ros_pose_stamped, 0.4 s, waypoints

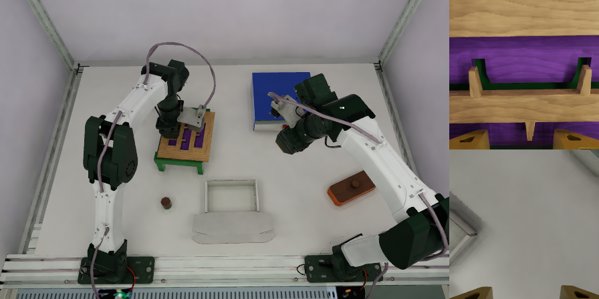R 282 -153 217, 32 29 -90, 67 -74 0, 31. L 398 166 86, -1 1 -100, -99 10 1, 32. Camera -168 6 954, 50 0 -87, -1 -100 -1
right_pose: {position: {x: 0.2821, y: -0.1534, z: 0.2172}, orientation: {x: -0.912, y: -0.349, z: -0.203, w: 0.079}}
right_gripper: {position: 0.0315}
left_pose: {position: {x: 0.3978, y: 0.1662, z: 0.0860}, orientation: {x: -0.669, y: 0.743, z: 0.006, w: 0.001}}
left_gripper: {position: 0.0315}

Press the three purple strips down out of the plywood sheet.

right_pose: {position: {x: 0.2821, y: -0.1534, z: 0.2171}, orientation: {x: -0.912, y: -0.348, z: -0.203, w: 0.079}}
right_gripper: {position: 0.0304}
left_pose: {position: {x: 0.3934, y: 0.1656, z: 0.0996}, orientation: {x: -0.669, y: 0.743, z: -0.003, w: 0.005}}
left_gripper: {position: 0.0312}
